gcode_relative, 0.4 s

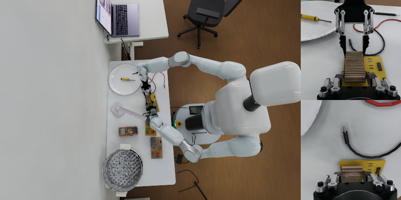R 546 -248 27, -11 63 -77, -98 -18 0, 43. L 536 -191 27, 14 -76 -63, -98 -18 0, 43. Camera 544 132 1452, -1 -23 -97, -100 6 0

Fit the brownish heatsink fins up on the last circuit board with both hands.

T1 G91 G1 X0.4 Y1.1 Z0.6 A0.1 B0.0 C-0.1 S31.5
T2 G91 G1 X0.0 Y-0.4 Z-0.9 A-0.3 B-0.3 C0.1 S62.2
